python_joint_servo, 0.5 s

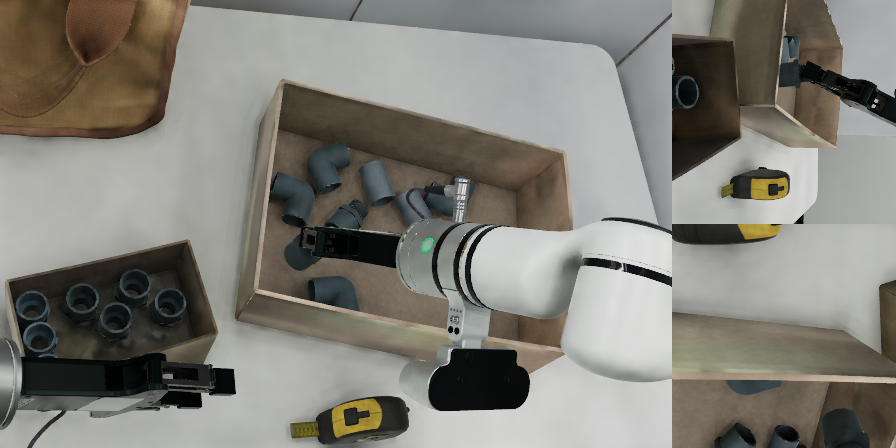R joints 50 91 -137 -97 -140 -63 77, 407 -65 118, 43 27 -86, -2 96 28, 20. L joints -14 -100 95 70 73 84 -172, 268 68 189, 0 -93 -37, -1 -37 93, 38. Camera 127 190 855, 35 -32 -88, -13 -95 29
right.servo_j([0.864, 1.582, -2.388, -1.689, -2.444, -1.098, 1.347])
right.gripper.move(0.020)
left.servo_j([-0.247, -1.737, 1.657, 1.219, 1.276, 1.461, -3.002])
left.gripper.move(0.038)

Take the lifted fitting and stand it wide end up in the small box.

right.servo_j([0.421, 1.466, -2.129, -1.684, -1.700, -0.768, 1.170])
right.gripper.move(0.000)
left.gripper.move(0.039)
